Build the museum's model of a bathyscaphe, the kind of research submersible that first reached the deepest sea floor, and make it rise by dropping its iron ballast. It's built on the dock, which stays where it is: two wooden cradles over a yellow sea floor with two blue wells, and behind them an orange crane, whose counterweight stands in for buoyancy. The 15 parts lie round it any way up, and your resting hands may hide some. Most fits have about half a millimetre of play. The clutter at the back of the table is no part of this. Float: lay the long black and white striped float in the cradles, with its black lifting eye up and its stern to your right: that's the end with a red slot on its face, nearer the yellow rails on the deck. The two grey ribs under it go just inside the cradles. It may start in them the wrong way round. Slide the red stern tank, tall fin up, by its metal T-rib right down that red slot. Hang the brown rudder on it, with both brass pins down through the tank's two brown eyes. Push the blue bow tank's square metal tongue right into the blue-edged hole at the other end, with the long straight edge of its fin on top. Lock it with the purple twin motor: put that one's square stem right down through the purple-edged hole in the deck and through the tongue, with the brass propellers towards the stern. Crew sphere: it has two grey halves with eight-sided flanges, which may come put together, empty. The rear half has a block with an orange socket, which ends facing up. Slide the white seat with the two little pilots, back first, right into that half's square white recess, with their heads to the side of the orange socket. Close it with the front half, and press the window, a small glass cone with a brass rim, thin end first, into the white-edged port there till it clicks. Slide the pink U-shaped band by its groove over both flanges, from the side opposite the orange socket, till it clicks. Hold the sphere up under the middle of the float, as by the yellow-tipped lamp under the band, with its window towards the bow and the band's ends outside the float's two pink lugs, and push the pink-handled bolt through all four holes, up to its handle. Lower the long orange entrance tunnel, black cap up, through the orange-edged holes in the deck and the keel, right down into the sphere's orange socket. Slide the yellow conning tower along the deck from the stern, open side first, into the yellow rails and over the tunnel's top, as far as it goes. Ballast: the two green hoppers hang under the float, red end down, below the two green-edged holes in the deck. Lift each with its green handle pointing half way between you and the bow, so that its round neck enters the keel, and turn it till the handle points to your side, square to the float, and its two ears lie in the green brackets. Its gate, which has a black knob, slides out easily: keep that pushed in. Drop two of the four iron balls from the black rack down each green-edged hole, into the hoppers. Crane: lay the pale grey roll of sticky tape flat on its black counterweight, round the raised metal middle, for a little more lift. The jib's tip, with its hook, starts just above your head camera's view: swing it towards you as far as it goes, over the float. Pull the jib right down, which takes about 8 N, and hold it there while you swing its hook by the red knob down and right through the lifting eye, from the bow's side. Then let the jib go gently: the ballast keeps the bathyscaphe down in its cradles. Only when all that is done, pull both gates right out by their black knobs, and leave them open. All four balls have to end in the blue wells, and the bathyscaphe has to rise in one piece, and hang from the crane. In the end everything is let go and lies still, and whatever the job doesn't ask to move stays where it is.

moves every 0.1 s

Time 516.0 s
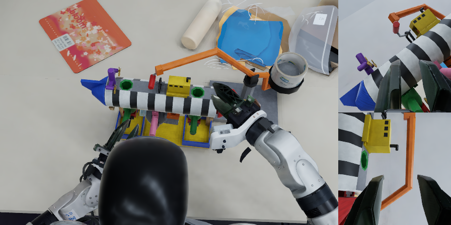C560 R527662352436504577501400506035e578670278 L486678342548456576578560485019e429693276

R501524480507500500491 L497513492489496491506
R499529481506501500491 L497514493489496491506
R497531482505501500494 L497514493489497491500
R494535485503500499500 L497515494488497491500
